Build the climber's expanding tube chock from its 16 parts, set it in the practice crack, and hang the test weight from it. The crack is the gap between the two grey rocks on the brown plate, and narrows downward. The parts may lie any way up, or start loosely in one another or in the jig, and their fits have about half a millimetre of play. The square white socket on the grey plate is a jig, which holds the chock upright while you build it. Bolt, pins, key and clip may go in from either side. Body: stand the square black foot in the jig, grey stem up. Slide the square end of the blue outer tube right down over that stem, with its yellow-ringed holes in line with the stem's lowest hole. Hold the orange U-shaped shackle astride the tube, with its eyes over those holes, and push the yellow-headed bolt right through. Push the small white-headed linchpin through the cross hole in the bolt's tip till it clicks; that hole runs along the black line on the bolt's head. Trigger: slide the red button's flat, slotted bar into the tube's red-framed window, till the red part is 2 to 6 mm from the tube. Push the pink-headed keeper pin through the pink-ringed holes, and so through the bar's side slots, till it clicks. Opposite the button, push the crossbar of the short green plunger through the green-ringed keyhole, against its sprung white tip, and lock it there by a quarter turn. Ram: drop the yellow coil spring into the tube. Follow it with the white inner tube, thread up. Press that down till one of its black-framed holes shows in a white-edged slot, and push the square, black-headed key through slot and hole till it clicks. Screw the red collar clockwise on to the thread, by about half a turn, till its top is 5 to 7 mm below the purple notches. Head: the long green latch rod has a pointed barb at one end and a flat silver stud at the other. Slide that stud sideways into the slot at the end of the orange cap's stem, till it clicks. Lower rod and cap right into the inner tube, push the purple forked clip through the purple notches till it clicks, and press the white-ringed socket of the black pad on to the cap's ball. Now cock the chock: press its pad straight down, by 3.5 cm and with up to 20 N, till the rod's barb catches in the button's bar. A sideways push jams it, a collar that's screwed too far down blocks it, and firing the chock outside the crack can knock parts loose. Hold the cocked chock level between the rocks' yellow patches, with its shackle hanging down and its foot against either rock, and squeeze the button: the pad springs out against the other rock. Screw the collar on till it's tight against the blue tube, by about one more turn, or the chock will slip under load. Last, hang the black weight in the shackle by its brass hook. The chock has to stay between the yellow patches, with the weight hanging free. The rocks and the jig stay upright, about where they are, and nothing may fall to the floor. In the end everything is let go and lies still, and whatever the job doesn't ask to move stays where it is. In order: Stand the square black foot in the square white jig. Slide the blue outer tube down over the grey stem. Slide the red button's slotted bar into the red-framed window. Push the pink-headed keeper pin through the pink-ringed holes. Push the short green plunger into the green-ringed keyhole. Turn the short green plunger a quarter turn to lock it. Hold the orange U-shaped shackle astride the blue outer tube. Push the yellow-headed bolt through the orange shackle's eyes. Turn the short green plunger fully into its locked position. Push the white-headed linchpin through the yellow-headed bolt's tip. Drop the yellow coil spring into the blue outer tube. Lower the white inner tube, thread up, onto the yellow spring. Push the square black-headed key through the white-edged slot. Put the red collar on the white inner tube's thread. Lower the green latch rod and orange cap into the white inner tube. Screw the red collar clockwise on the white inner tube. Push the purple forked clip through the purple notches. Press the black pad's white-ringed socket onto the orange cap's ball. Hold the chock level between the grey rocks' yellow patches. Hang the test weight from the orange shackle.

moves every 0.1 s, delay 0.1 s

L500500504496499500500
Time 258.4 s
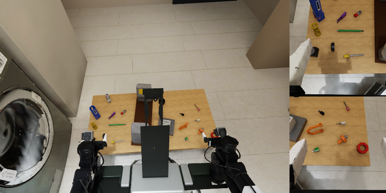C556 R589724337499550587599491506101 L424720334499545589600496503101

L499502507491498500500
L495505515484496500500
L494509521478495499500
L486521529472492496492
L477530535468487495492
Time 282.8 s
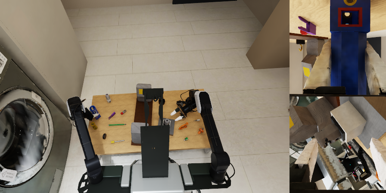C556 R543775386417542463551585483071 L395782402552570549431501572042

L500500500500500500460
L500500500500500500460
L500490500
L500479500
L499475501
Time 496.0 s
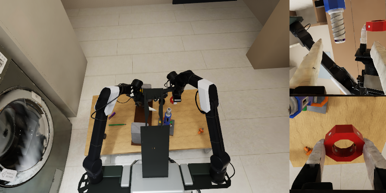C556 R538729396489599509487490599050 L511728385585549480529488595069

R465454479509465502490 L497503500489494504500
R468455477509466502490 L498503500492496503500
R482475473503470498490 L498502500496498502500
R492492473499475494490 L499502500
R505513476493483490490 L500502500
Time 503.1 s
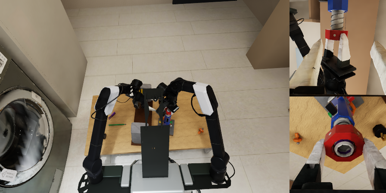C556 R530731376497600500437498578050 L510729385584550479522504597069

R500500500500531500490
R500500500499533500490
R500500500499533499490
R501500500499533499490
R501500500500533500490
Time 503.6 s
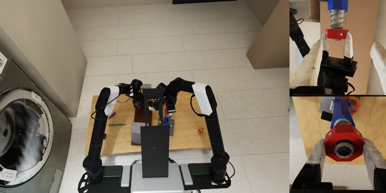C556 R530731376497600501492499600050 L510729385584550479522504597069

R501499501500533500490
R502499500499533500490
R502499500499533500490
R501500500499533499490
R502500500499533499490
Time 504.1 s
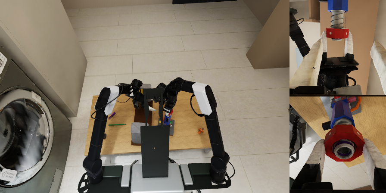C556 R530731376497600501553500585050 L510729385584550479522504597069

R502500499499533499490
R502499499500533499490
R501500499500532500490
R501500498499532500490
R502499498499533500490
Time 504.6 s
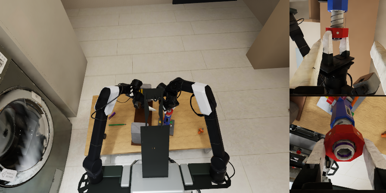C556 R531732377499600502592501538050 L510729385584550479522504597069

R502499498499533500490
R502499498499533500490
R501499498499533500490
R501499498499533500490
R501499498499530500490
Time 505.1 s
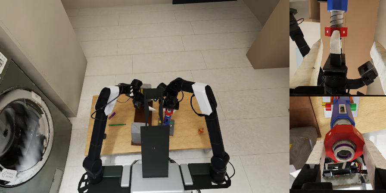C556 R531732376499600501597501476050 L510729385584550479522504597069

R501499498499527500490
R500499499500522500490
R501499499500517500490
R501499499500512500490
R501498499500509500490
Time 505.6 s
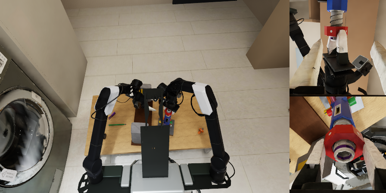C556 R531733376500600500579500439050 L510729385584550479522504597069

R501498499500505500490
R501498499
R501498499
R501498499
R501498499
R501499499
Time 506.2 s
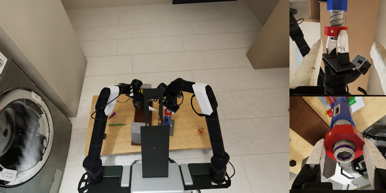C556 R531732376500600500575501434050 L510729385584550479522504597069

R500499499
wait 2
R499499499500505500490
R499500499500510500490
R500500499500514501490
R500501499500518501490
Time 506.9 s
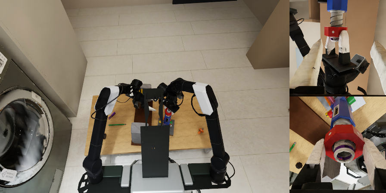C556 R531732376500600500567501426050 L510729385584550479522504597069

R499500499500514500490
R499500499500509500490
R499500500500504500490
hold
hold
